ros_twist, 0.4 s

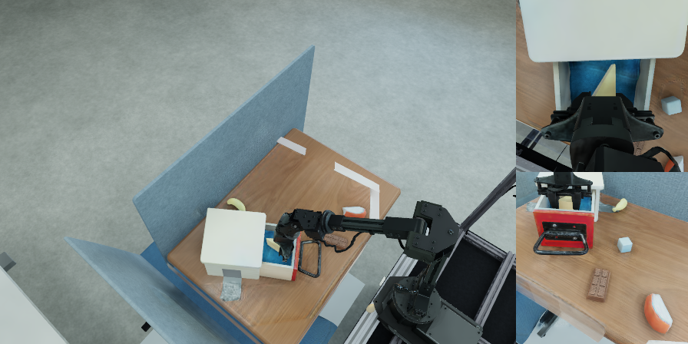R 308 96 80, 12 6 -99, 57 -82 1, 31. Camera 96 428 967, 38 -42 -82, -75 -67 0

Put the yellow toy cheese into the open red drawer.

twist: {linear: {x: -0.001, y: 0.000, z: -0.004}, angular: {x: 0.02, y: -0.06, z: 0.02}}
gripper: {position: 0.047}
